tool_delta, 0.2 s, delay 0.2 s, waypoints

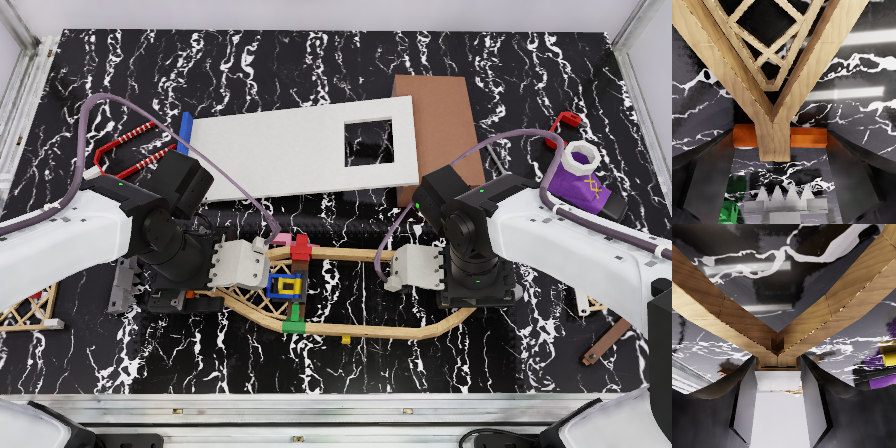R 244 683 235, 23 97 0, 4 -1 100, 32. L -205 703 251, 23 97 -2, -7 0 -100, 71. Camera 724, 1 89 45, 100 -1 0

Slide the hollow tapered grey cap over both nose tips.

R527506500498510501487 L520493499502510503484
